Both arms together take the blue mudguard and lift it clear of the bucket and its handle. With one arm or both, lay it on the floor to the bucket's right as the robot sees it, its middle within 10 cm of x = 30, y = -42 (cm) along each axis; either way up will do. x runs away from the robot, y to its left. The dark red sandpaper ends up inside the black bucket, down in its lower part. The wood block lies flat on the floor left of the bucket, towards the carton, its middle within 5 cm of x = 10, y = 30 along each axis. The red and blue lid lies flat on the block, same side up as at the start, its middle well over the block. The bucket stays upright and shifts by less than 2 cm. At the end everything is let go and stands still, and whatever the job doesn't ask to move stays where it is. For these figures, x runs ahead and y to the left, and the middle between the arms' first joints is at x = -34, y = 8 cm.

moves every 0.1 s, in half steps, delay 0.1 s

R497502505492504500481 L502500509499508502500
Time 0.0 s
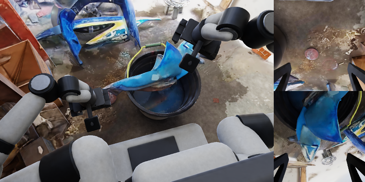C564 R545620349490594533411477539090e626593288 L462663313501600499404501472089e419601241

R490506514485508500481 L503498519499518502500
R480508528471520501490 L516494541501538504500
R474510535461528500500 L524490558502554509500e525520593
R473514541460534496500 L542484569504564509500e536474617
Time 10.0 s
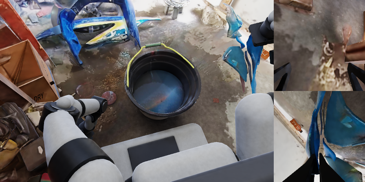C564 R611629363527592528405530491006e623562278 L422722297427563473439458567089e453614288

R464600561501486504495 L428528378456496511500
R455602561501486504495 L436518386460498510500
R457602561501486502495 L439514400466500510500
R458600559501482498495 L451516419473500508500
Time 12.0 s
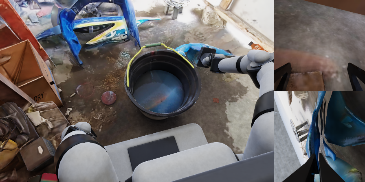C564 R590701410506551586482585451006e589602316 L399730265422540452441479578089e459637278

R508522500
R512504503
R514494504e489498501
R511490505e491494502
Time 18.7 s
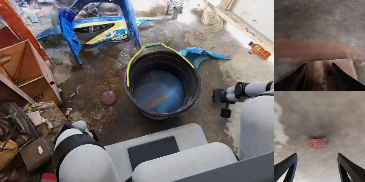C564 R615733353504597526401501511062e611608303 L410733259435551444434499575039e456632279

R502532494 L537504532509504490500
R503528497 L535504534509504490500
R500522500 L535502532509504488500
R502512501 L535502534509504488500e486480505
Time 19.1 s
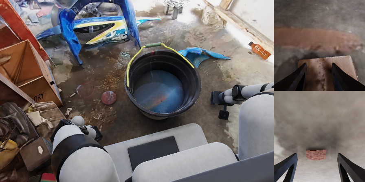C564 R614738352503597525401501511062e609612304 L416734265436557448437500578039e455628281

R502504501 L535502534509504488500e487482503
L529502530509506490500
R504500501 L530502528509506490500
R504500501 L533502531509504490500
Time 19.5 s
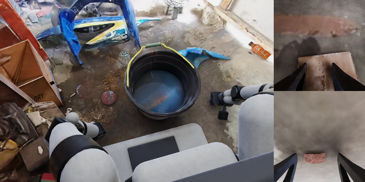C564 R614739352503597525401500511062e609614304 L422734270439564454440500580039e453624283

R504500501 L535502532509504490500
R504500501 L528500528506504491500
L525500525504504491500
L514488516503502495500
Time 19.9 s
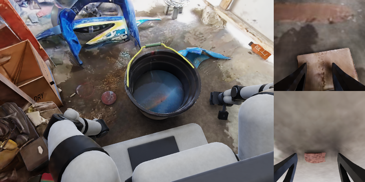C564 R614739352503597525401500511062e609614304 L427734275441569459442500582039e453622284

L511478507
L501474504
L497476505
L499484502
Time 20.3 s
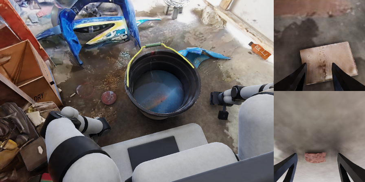C564 R614739352503597525401501511062e609614304 L430732277443572461444501583039e452619284

L496490501
L496494501
L496496501
L496496501
L496496501
L498496501
L498496499
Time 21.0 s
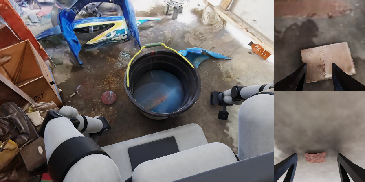C564 R614739352503597525401501511062e609614304 L430731277443572461444501583039e451618285

hold
hold
hold
hold
R500504500500500500460 L490500489
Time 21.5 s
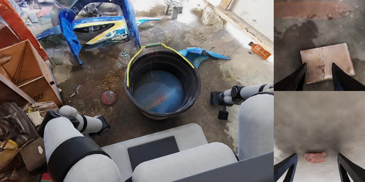C564 R614739352503597525401501511062e609614304 L430730277443572460443500582039e451617284

R500508500500500500460 L478500480499498502500
R498508499499500502473 L460504465499494504500
R496506499500500500491 L450508454497492503500
R497506497500498500492 L450520454497494503500
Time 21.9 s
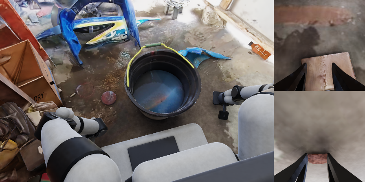C564 R615739352503597526401500512030e608614304 L426730273443571459441500581039e449617283

R495506497500498500493 L460530456498496501500
R495496497500498500493 L482532473
R495486497 L496526484
R494472498 L508516502501498498500
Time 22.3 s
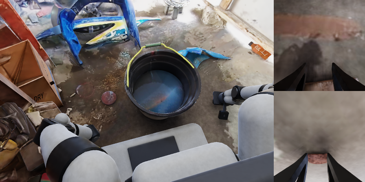C564 R614739352503597526401500511029e609614304 L418734267443570456438499579039e448621280

R498462501 L517508513502498494500
R504464507 L529506524504496493500
R503476505 L533504531506496491500
R498490499 L534502538509496490500
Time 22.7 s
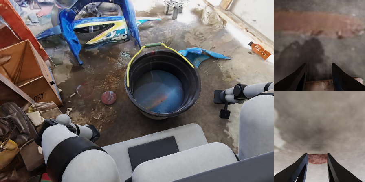C564 R614734353503596527401500510030e611609303 L420736268446571455437500577039e449621280

R495496497 L537502539509494490500
R497498497 L542504544509490488500
L547504549512488485500
L548506562517486484500
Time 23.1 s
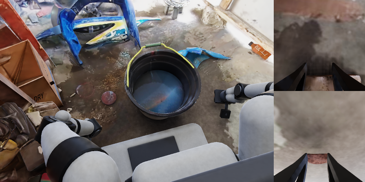C564 R614733353503596527401500510030e611608303 L426735275453577457432500573039e449619282

L551504567517484482500
L548504568520482480500
L546506570520480480500
L537504574521476483500
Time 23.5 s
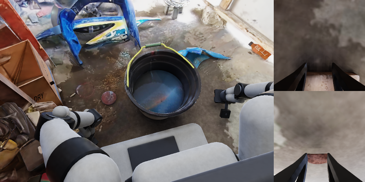C564 R614733353503596527401500511030e611608303 L438736290471588463422500563039e449616284

L529504572523474483500
L527504571525474484500
L523502570524474486500
L510502567524472488500
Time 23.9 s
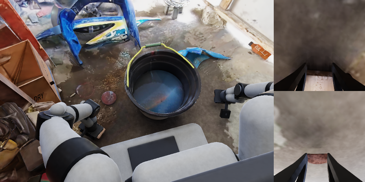C564 R614733352503596526401500511030e611608303 L445737304486595473413501550039e449615285

L508504564526472488500
L504504563527472492500
L504506557524470494500
L501506550522472493500
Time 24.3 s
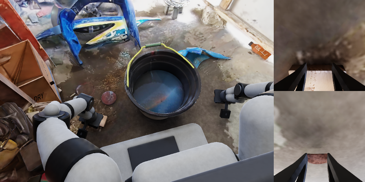C564 R614733352503596526401500511030e611608303 L447736319497599490405501531039e447615284

L499506545520476495500
L495506528513484497500
L496506515508490500500
L498496501504496501500
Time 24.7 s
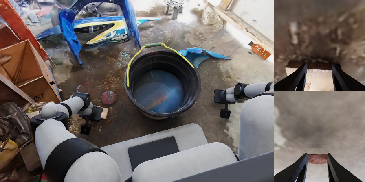C564 R614733352503596526401500511030e611608303 L447736328501600502402501517039e446615283

L498484493
L497468489
L492454492
L487462495e474470481
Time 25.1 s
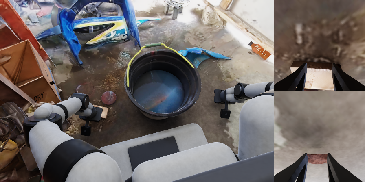C564 R614733352503596526401500511030e611608303 L448732326502600503401502516039e443612281

L489478495e481484485
L491492496
L498500493
L500504494
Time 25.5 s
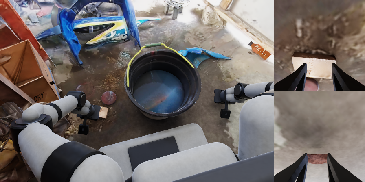C564 R614733352503596526401500511030e611608303 L446727327502600505401501515039e440608279

L500504494
L497504495
L497504495
L499502496
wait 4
L507496512504498501540
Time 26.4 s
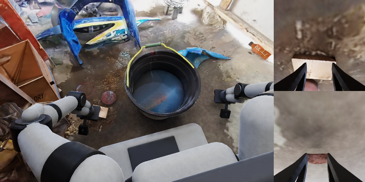C564 R614733352503596526401500511030e611608303 L446727326501600504401501515039e440608279

L517492523508498500540
L537490549518496501536
L550490569526494503517
L559494582530494504507
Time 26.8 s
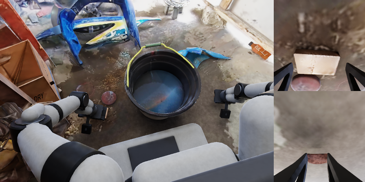C564 R614733352503596526401500511030e611608303 L450727331498599511401497514085e440608279

L561504582528494503500
L557520566520496501500
L547536543515498500500
L522536520506498500500
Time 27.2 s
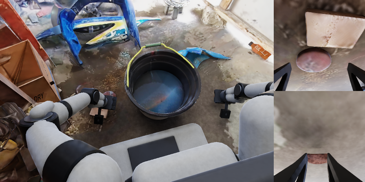C564 R614733352503596526401500511030e611608303 L460728346496596529401492510089e443612282

L506526508
L502512507
L503504505
L511500505
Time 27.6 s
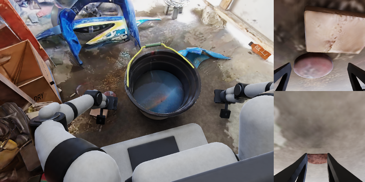C564 R614733352503596526401500511030e611608303 L460732347493595530401490508089e446616283

L509500504
L507500504
L505500503
hold
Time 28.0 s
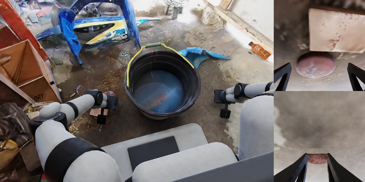C564 R614733352503596526401500511030e611608303 L461732347494595530401491509089e446616283

hold
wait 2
L502510499
L504522499497500497500
L509530504495500495500
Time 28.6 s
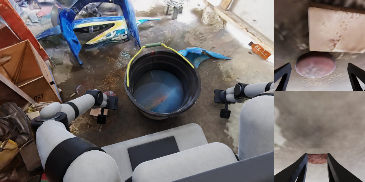C564 R614733352503596526401500511030e611608303 L461733348495595530401492508089e447617284

L511530513495500495500
L514518524
L514510533
L513502538
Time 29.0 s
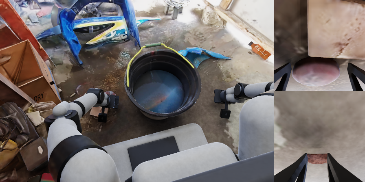C564 R614733352503596526401500511030e611608303 L461738353497596528400495508089e454622288

L511500538
L510500525
L512502518
L509502506
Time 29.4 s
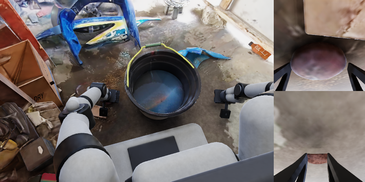C564 R614733352503596526401500511030e611608303 L462738359497596529400494508089e461624292

L504502499
hold
hold
R495484503 L501502498498500499476
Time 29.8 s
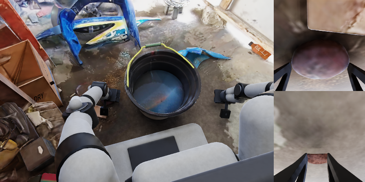C564 R614733352503596526401500511030e611607303 L463738359497596529400495508089e463624293

R491468504498502499490 L501500498498500499476
R482426514498504501490 L501488498500500500481
R476392521 L499474498500500500481
R472370528499504502490 L490448491499500502481
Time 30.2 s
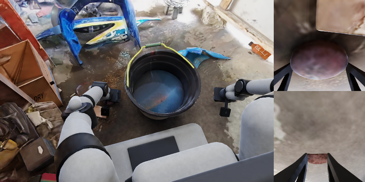C564 R610724352502597524401499512030e613600301 L466737358499596528400497509084e461623292

R470364529498504499490 L468424490
R462366527498504499490 L447426464
R454368525498504501490e520434456 L431442439
R446372523496504501490e519446459 L426478427
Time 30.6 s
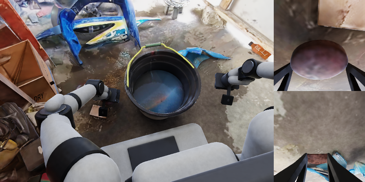C564 R602698356502598521401499514030e616582296 L463725352500596527401497511084e449613286

R445376521496504501490 L433502433
R435390510494502500490 L454518453
R419392518496502501490 L475526469
R396406520497500503490 L488530484
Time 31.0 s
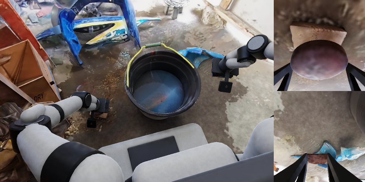C564 R588672359503599515402500518030e617573291 L451727339497596527400494508084e440609278

R379426514495498503490 L492532490
R365468504491498502490e483518543 L492526498
R361500501492498500490e477538558 L501520502
R372552492492500500490 L504510507
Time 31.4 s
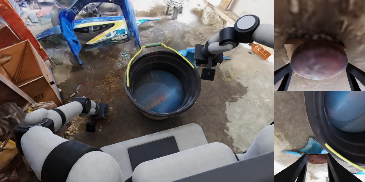C564 R563661362502599512402499517030e613574297 L450733336497596526401494508084e440612278

R387588481490500499490 L500502508
R407610484494502498490 L498498506
R427622487497504497490 L500498506
R452636486497506497490e471606540 L500498506
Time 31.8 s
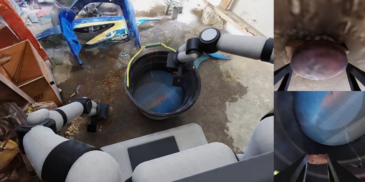C564 R545677359502600508402501518030e607585307 L450733337497596526401495508084e441613278

R464640489496506499490e474614528 L498498506
R476644488498506499490 L498498506
R483644487499506498490 L499498504
R483632485500506500490
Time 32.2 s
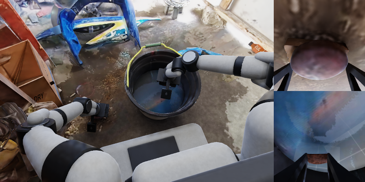C564 R540704357505600506402503522030e601604313 L450733337497596527401494509084e441613278

R488622489500506500490e469596494
R494598492e476580490
R496582491500504500490
R497554489
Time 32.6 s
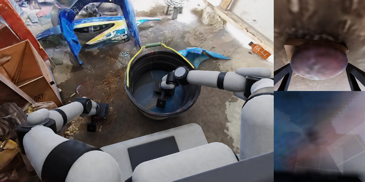C564 R539726356506600507403504526030e595620313 L450733337497596527401494509084e441613278

R493534496
R497514505
R498504508
R498502506
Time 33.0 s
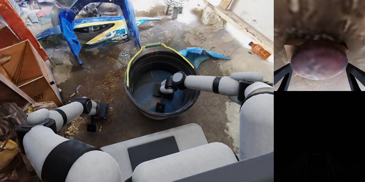C564 R538732354506600506404505526030e592624312 L450733337497596527401494509084e441613278

R498500506
R498500506
R498500506
R498500506
R499500504
hold
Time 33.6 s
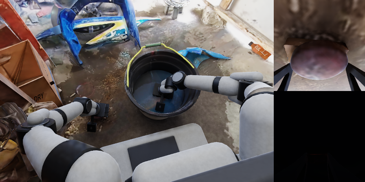C564 R538732355506600506403504526030e592624312 L450733337497596527401494509084e441613278

hold
hold
R500502500501502498531 L500502500500500500514
R500504500501502498531 L500504500500500500506
R498488501501500498523 L500502500500500500506
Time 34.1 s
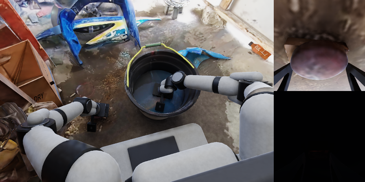C564 R538732355506600507403504526047e592624312 L450733337497596527401495509086e441613278

R497472503501500498505 L499502498
R487434511499500498500 L499486496
R482402520499500496500 L499470496
R481380526502500494500 L501444496
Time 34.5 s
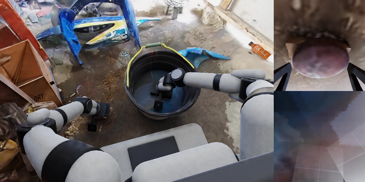C564 R535724356507600506403505526060e593621313 L452732338499596528401496509089e440612278

R481374526502500494500 L486426498
R486374523e522452504 L481426493
R488372522501500496500e523458500 L484432492
R492374516503498497500 L488454491
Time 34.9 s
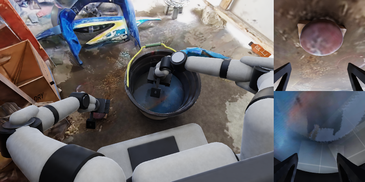C564 R531699362509599508404507526060e596610315 L453719338499596529401496510089e437603275

R496378509 L489470493
R499384510504498501500 L490488491
R503390513506498502500 L494498490
R507416504504498501500 L494500492
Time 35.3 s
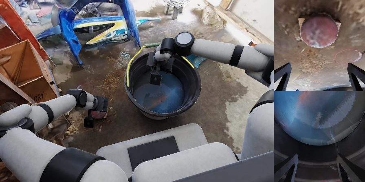C564 R529676364509599510403507525060e600599315 L452713338499596529401496510089e435598274

R506432500504498501500 L494500492
R507456498 L496500493
R507470498 L496500493
R505488495 L495500495
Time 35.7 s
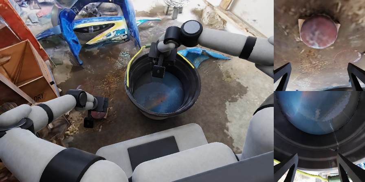C564 R530664366508599513403505525060e602593313 L452713337498596528401496509089e435598273

R502494494 L497500497
R500498494
R500498494
R500498494
R500498494
R499498496
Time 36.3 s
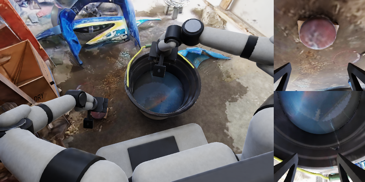C564 R530663365509599513403505524060e602592313 L451713337498596528401495509089e435598273

hold
hold
hold
hold
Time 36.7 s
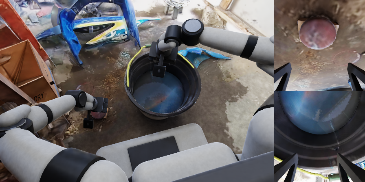C564 R530663365509599512403505524060e602592313 L451713337498596528401495509089e435598273

hold
hold
hold
hold
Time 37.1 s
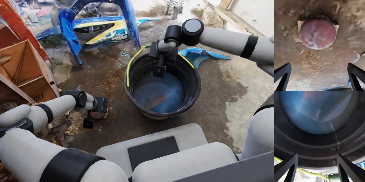C564 R530663365509599512403506524060e602592313 L451713337498596528401495509089e435598273

hold
hold
hold
hold
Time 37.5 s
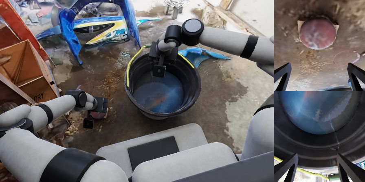C564 R530663365509599512403506524060e602592313 L451713337498596528401495509089e435598273

done
